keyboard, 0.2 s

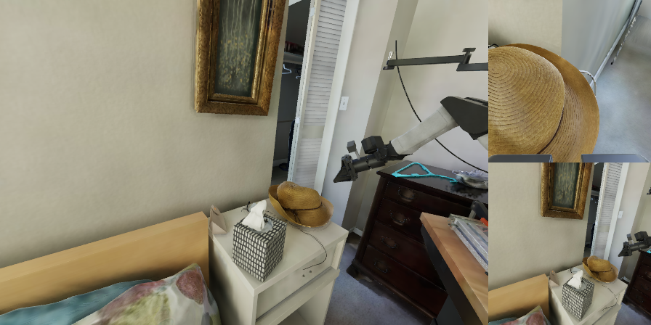R 428 346 800, -74 51 44, 48 -6 88, 0. Camera 482, 1 33 94, 100 -5 0

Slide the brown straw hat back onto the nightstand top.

> a2 w6 k1
